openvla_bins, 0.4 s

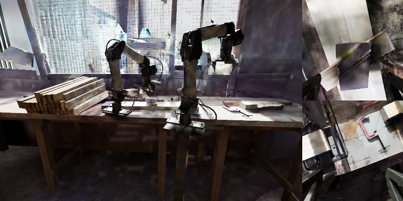R 448 -189 892, 19 74 64, 91 11 -40, 90. L -4 -53 1106, 24 95 18, -28 24 -93, 90. Camera 356, 0 -96 -27

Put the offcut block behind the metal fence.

128 128 128 128 128 128 255 127 145 130 128 128 128 255
